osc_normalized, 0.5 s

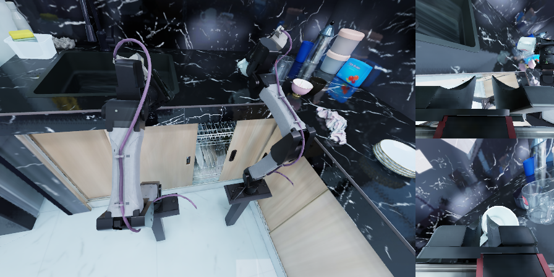R 393 -263 163, 84 -49 20, -35 -80 -49, 11. L 201 136 70, 88 -40 -26, -18 -78 60, 40. Camera -331 150 416, 65 -24 -72, -22 -97 11

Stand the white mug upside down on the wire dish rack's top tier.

[-0.104, 0.050, 0.052, 0.119, -0.332, 0.040, 1.00, 0.102, -0.326, 0.173, -0.334, 0.060, -0.138, 0.08]
